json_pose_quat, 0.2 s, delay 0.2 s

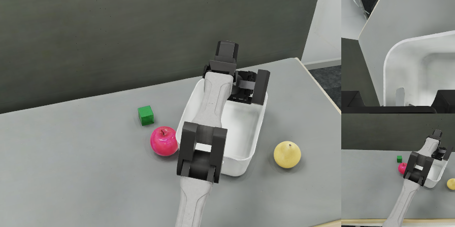R 414 -524 73, 10 -70 -71, -46 60 -65, 35. Camera -241 175 961, 56 -40 -73, -59 -81 0
{"arm": {"position": [0.414, -0.524, 0.073], "rotation": [0.046, 0.238, -0.894, 0.377], "gripper": 0.035}}

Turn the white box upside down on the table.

{"arm": {"position": [0.413, -0.526, 0.101], "rotation": [0.038, 0.224, -0.890, 0.396], "gripper": 0.000}}
